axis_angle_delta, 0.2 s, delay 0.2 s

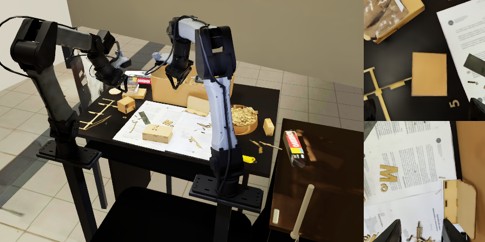R 341 -2 162, 14 17 -98, 97 -20 11, 33. L 322 244 118, 42 -15 -89, -35 -94 0, 78. Camera -636 -347 712, 78 26 -57, 32 -95 0

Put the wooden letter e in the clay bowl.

right position: -4.2 0.0 -2.2; rotation: -0.78 0.46 -0.42 6.1; gripper: 3.3
left position: 0.4 -0.9 -1.3; rotation: -0.42 -0.43 -0.80 1.9; gripper: 7.6
